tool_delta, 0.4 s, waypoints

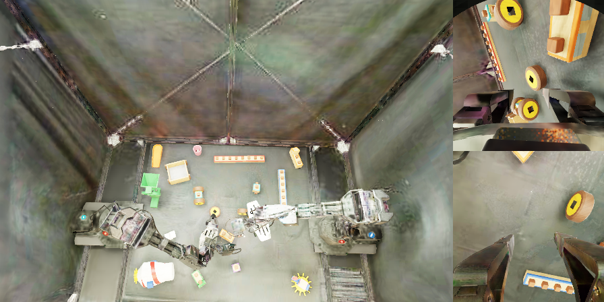R 130 1135 211, -13 99 -1, -32 -4 95, 44. L -45 1188 245, 19 53 82, -29 83 -47, 44. Camera 1244, 1 90 44, 100 -2 0

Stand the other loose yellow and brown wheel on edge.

R496557501497504538501 L500500500500500500501
